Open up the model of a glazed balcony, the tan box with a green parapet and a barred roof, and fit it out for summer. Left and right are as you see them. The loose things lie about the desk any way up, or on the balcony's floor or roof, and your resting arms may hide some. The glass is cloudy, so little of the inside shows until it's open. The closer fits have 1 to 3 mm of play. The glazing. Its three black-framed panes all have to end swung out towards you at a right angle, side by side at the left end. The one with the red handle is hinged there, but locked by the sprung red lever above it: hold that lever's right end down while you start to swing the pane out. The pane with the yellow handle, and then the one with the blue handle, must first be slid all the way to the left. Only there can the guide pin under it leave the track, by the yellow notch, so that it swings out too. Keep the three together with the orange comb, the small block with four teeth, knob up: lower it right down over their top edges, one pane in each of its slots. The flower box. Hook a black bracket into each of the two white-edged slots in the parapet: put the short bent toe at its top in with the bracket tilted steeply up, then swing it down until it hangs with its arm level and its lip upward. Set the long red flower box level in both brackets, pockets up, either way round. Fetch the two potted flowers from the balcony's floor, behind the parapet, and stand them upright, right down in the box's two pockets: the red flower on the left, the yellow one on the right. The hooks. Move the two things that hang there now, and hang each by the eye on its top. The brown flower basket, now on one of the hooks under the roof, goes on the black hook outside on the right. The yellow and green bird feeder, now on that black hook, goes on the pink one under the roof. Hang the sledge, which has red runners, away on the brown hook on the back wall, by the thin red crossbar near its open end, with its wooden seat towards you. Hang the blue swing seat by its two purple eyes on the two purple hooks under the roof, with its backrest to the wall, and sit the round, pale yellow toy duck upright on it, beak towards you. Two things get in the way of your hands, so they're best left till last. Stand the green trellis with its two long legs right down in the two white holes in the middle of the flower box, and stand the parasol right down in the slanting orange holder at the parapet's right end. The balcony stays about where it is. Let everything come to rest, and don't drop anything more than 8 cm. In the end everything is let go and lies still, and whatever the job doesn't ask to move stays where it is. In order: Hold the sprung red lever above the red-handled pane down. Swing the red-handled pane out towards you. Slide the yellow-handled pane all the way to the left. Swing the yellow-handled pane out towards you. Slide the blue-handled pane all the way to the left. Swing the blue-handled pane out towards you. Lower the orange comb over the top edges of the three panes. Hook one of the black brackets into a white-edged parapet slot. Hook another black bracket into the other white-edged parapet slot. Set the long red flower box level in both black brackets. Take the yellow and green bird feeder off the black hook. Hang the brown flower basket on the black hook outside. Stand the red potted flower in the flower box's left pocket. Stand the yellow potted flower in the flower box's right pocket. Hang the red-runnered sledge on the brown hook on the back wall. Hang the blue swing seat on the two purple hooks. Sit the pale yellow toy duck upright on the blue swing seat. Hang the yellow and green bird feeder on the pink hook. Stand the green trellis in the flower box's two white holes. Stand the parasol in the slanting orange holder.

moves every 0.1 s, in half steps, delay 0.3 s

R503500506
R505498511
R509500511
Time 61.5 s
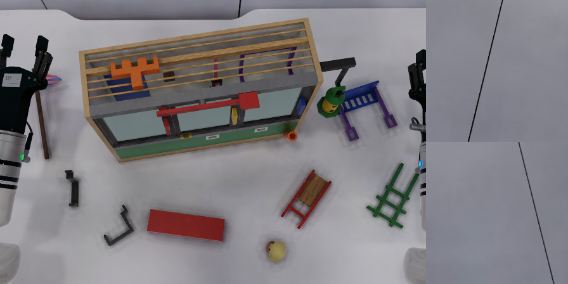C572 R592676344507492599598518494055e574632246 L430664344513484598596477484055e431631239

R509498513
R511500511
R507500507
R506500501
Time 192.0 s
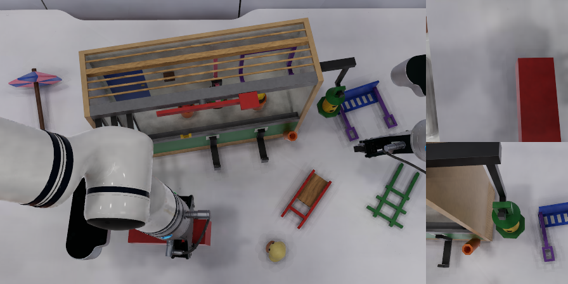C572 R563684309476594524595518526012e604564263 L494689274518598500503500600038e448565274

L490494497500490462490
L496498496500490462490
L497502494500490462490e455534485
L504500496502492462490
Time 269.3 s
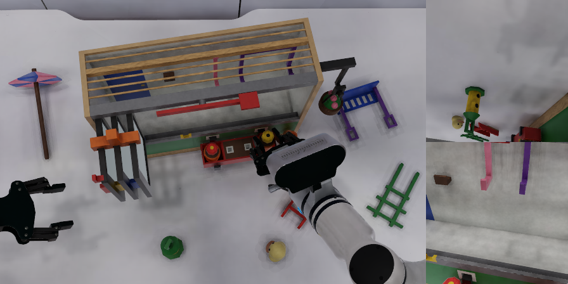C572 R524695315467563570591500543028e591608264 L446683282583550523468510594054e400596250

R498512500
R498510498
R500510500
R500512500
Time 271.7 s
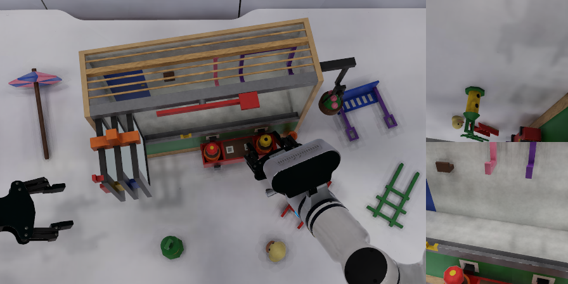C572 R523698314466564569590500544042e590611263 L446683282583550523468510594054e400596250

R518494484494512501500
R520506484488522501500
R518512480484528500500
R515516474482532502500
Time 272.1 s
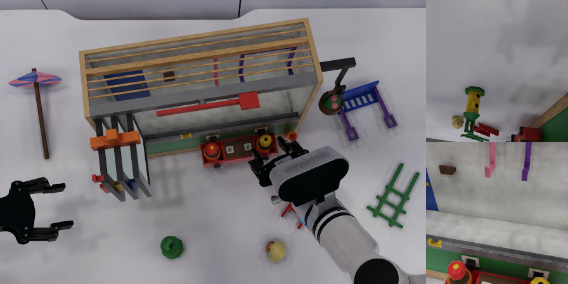C572 R525696310468564569591500542042e592610262 L446683282583550523468510594054e400596250

R517516474484534502505
R517516472484534502505
R517516470484536500506
R517516470484536500500
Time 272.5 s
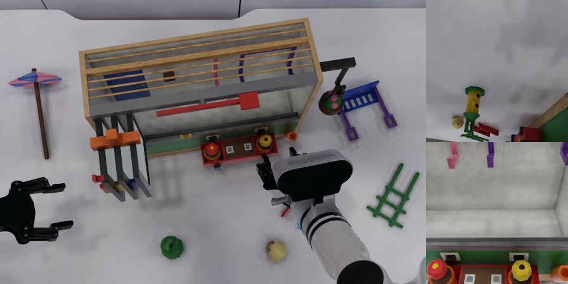C572 R530698307482571568597504522043e589612262 L446683282583550523468510594054e400596250

R516516470486536500500
R517514472488536499500
R518514468488536497505
R516512468488536497505
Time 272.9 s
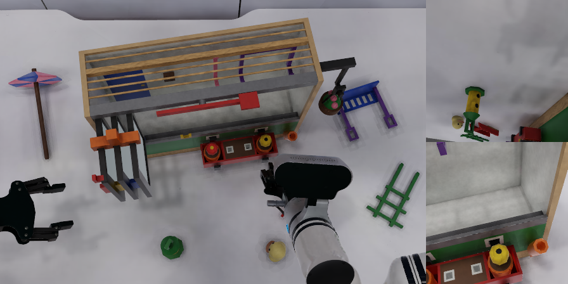C572 R534701302498578562600506496049e583617261 L446683282583550523468510594054e400596250

R516512466492538497500
R516512466494538495500
R514516465496534496500
R513518471498528496500
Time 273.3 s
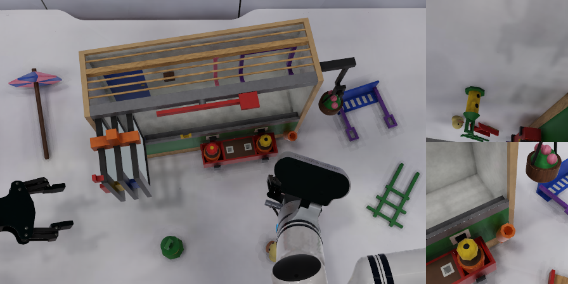C572 R538703297515582555595503469053e576622259 L446683282583550523468510594054e400596250

R510514479500520498500
R507512491500512498500
R508514497500508500500
R508514501e495494509
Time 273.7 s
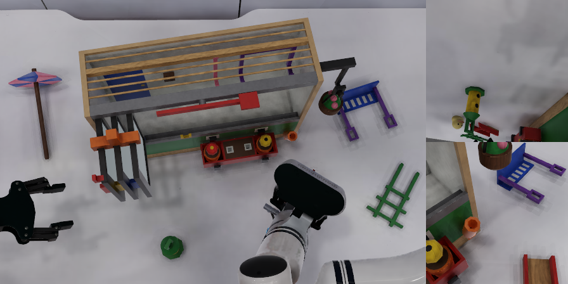C572 R541706292529582549586500449053e568626256 L446683282583550523468510594054e400596250

R508514501500504500500e495492511
R509510509500506498500
R509508505
R502506500
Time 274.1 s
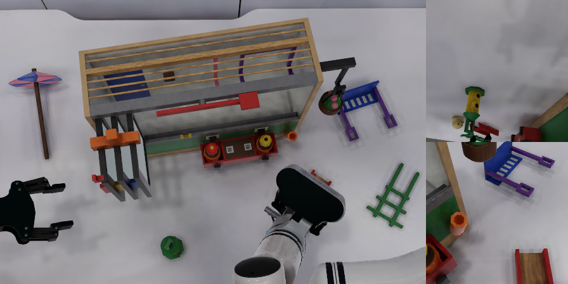C572 R542709290531582547583500444053e567627255 L446683282583550523468510594054e400596250

hold
hold
hold
hold
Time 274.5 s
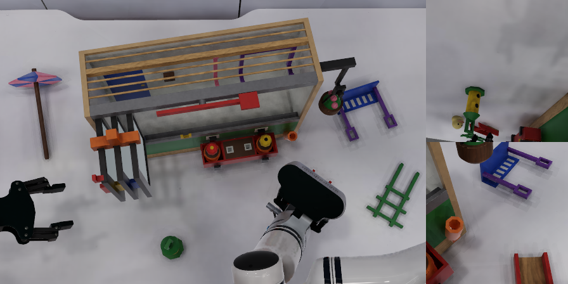C572 R544710292533582547582500442053e566626256 L446683282583550523468510594054e400596250

R500504500
R502506504
R503510506
R505512507
R507514509
R509516511e495492509
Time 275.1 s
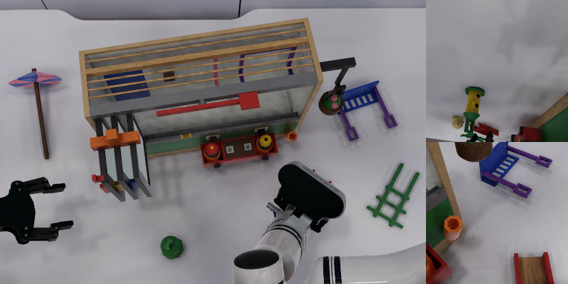C572 R544711292533582546582500442053e566627256 L446683282583550523468510594054e400596250

R507514509e495490511
R507508513
R505504509
R506500505
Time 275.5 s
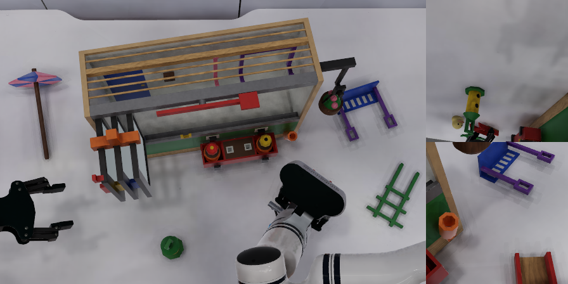C572 R545714293533582546582500442053e566626256 L446683282583550523468510594054e400596250

R504498502502502498475
R502498502502502498475
R500500500500500500483
R500500502500498500489
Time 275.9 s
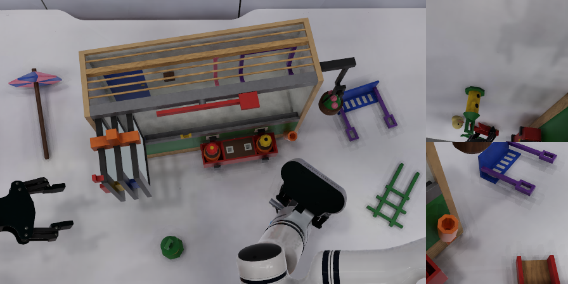C572 R545715294533582546581500442049e566626257 L446683282583550523468510594054e400596250

R502500502500500500489
R502500500500500500489
hold
hold
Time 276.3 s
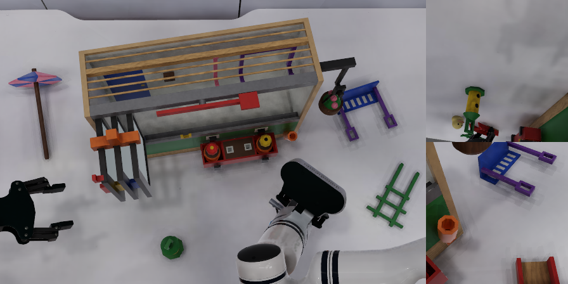C572 R545715294533582547582500442040e566626257 L446683282583550523468510594054e400596250

R500486500
R500474500
R502462502
R502458502
R502474504e500484518
R502492504e497488512
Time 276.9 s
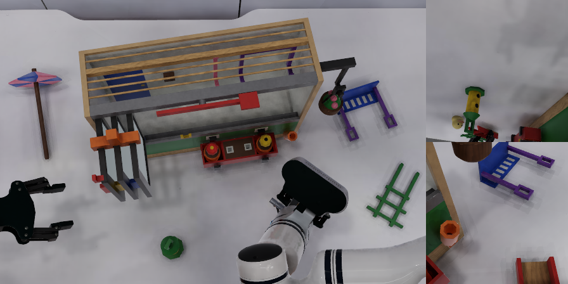C572 R545712294533582547581500442040e567625258 L446683282583550523468510594054e400596250

R500498504
hold
hold
hold
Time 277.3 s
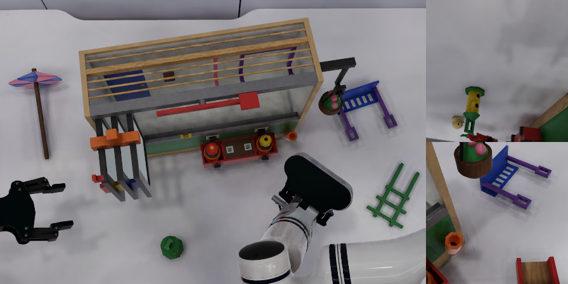C572 R545708294533582547582500442040e568622260 L446683282583550523468510594054e400596250

R500488496501502506490
R499476494500504514490
R503478490499508524490
R508486487501510530490
R510492485498512534490
R508496485496512536490
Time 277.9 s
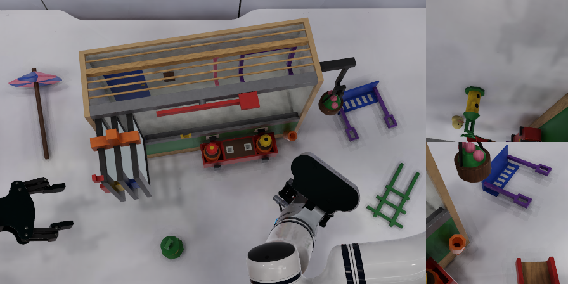C572 R544705293528584546580506441040e572621260 L446683282583550523468510594054e400596250

R510498485496514536490
R510500483494514536490
R510500481492514535490
R512500481492514535490
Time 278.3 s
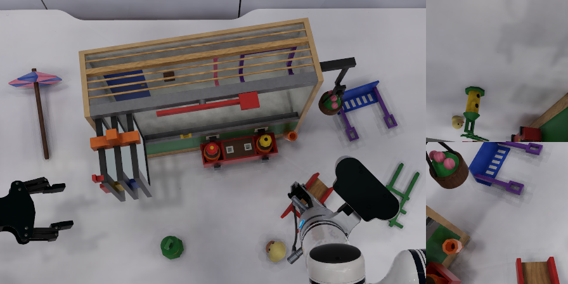C572 R544703290509590543571525435040e588619256 L446683282583550523468510594054e400596250

R510500481490514533490
R510500481488514533490
R508500481486514535490
R512500479484514534490
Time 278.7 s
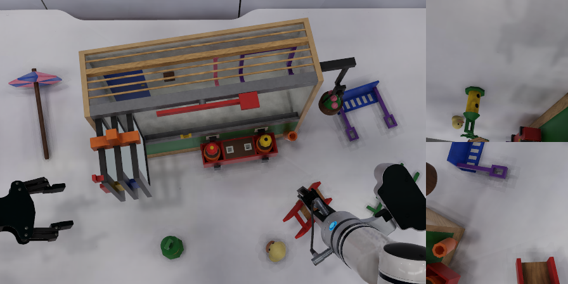C572 R543703287489591539557538427040e604615248 L446683282583550523468510594054e400596250

R512498481484514532490
R510496485484514530490
R508496485481514530490
R510494487480514532490
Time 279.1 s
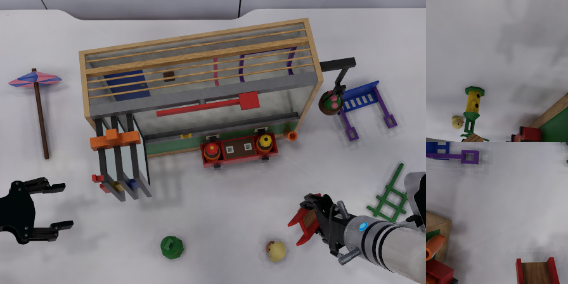C572 R543703282468590531540542419040e615607240 L446683282583550523468510594054e400596250

R501488492483512530490
R508484519492510517490
R499472548498510520490
R488476519489506529490e435474575
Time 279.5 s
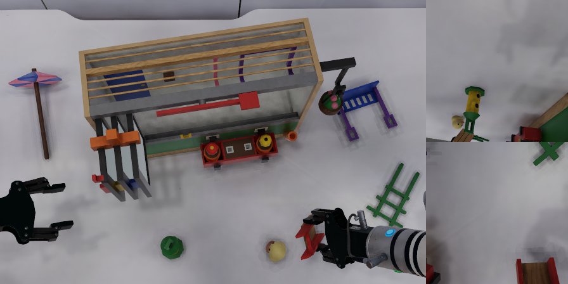C572 R544704273451585519524534409040e617595244 L446683282583550523468510594054e400596250

R478480502484500532490
R475482491482500532490
R486492478477502530490
R486494480475502529490
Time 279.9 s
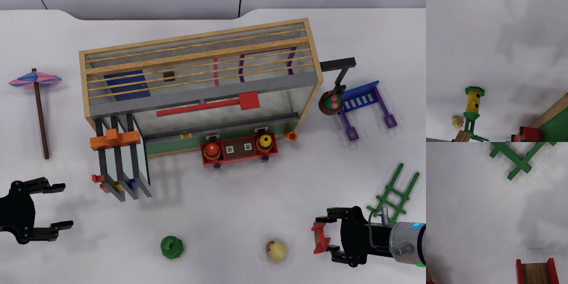C572 R546701276440578516510527404040e607585262 L446683282583550523468510594054e400596250

R491500477475502527490
R491510477477500524490
R493520475480500520490
R490522481488498513490
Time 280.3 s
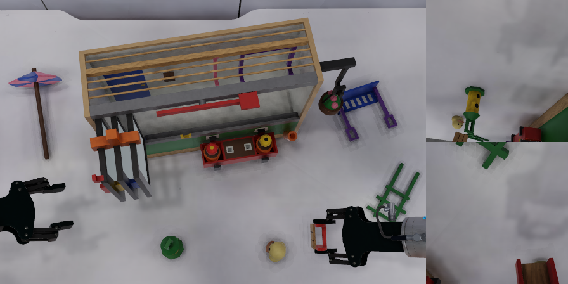C572 R545699274425566506502511401040e602593264 L446683282583550523468510594054e400596250

R492522485495498506490
R493518493
R495518493
R495514493
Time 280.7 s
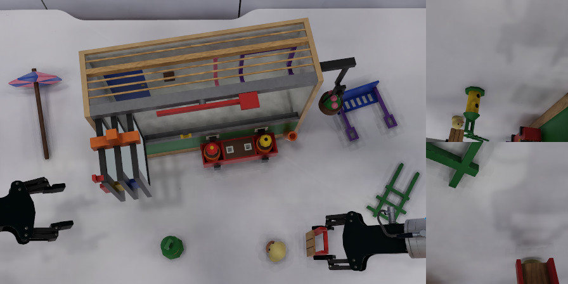C572 R545702271419558500501501400040e600605260 L446683282583550523468510594054e400596250

R497514492
R497512494
R497508494
R497504494
